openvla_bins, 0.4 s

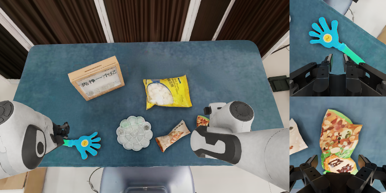R 293 173 835, 2 40 92, 100 -5 0, 85. L -336 164 728, 2 38 92, -85 49 -19, 22. Camera 892, -2 -39 -92

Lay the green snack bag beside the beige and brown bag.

127 104 72 128 128 128 255 128 128 128 128 128 128 66
